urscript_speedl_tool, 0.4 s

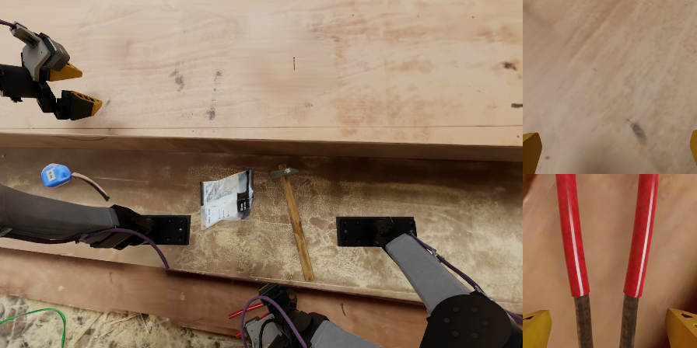R 21 633 -279, -34 93 -16, -44 -1 90, 72. L -419 423 281, 51 77 38, 61 -1 -79, 93. Camera 616, -1 98 17, 100 1 0

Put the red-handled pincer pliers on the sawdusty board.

speedl(in_tool([0.000, 0.000, 0.003, -0.01, 0.00, 0.00]), a=5) # right
rq_move(174) # right
speedl(in_tool([0.000, 0.000, 0.000, 0.00, 0.00, 0.00]), a=5) # left
rq_move(0) # left
